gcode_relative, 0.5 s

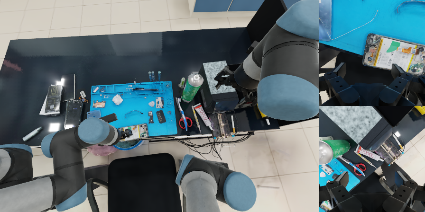R 320 -398 289, -4 0 -100, -67 -74 3, 85. L 219 52 46, 0 -1 -100, 28 -96 1, 85. Camera 138 -138 755, 31 -2 -95, -7 -100 0

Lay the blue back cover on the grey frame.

T2 G91 G1 X45.0 Y55.5 Z-6.2 A0.3 B0.0 C-3.1 S85.0
